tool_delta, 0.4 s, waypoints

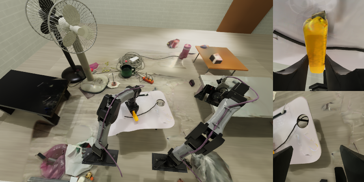R 452 579 435, -13 59 79, 92 36 -12, 87. L 2 827 449, 0 100 -3, 90 2 44, 28. Camera 1126, 2 77 64, 100 -3 0

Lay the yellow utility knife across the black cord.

R500500500500500500500 L498521493499502501483
